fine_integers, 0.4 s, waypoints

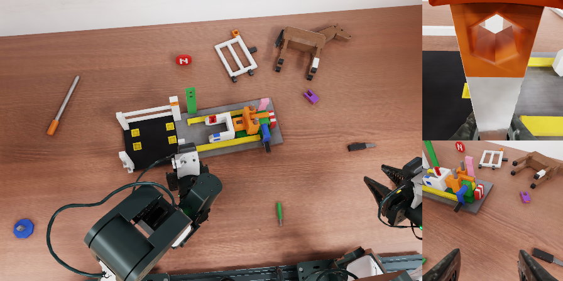R 189 -302 218, 79 41 -45, 46 -89 1, 43. L 321 99 53, 92 11 -37, 12 -99 0, 16. Camera 49 61 910, 33 -4 -94, -8 -100 1
18943,-30229,21777,-24137,-6002,-14874,4270,32050,9914,5332,-25414,-1553,-17187,1603

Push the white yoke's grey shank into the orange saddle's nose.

18949,-30219,21798,-24114,-6008,-14876,4244,32010,6948,5767,-26444,-112,-17607,0
